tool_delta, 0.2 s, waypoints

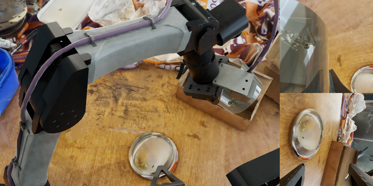R 47 671 198, -13 41 90, -6 -91 41, 54. L 167 604 363, 38 92 -12, -42 5 -90, 6. Camera 760, 0 85 53, 100 0 0

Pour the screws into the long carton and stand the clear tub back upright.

R500500500500500500501 L508492507500508497494
